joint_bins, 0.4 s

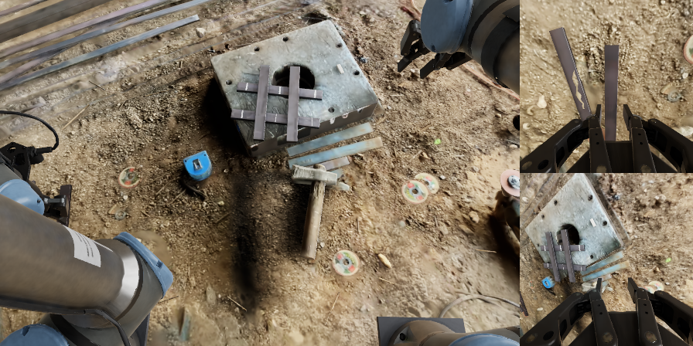R joints -81 -97 -108 -61 105 15, 527 -284 187, 3 26 -97, -11 -96 -26, 44. L joints -36 -95 -149 -29 94 43, 266 471 -20, -8 0 -100, 18 -98 -1, 37. Camera 74 0 748, 38 2 -93, 2 -100 -1

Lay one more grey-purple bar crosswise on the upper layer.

128 128 128 128 128 128 129 133 121 127 133 123 134 108
